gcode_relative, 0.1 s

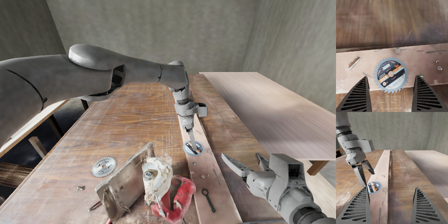R 220 -247 190, 93 3 -36, 2 -100 -3, 119. L 410 -109 89, 0 -26 -97, -100 1 0, 119. Base. Camera -116 26 603, 84 0 -54, -1 -100 0

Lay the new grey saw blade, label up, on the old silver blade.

T2 G91 G1 X1.1 Y-0.8 Z-6.2 A0.0 B0.0 C0.0 S119.6
